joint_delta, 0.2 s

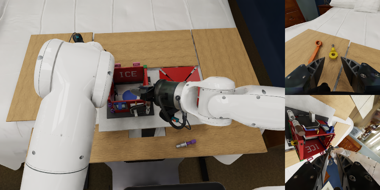R joints 28 -33 -31 -136 -36 -1 20, 363 43 232, 42 75 -52, -45 66 60, 21. L joints -25 -103 103 -79 143 -10 7, 641 286 89, 69 37 -63, 47 -88 0, 46. Camera 89 34 735, 44 -2 -90, -4 -100 0

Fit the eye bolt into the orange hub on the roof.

L530511507539505508504501
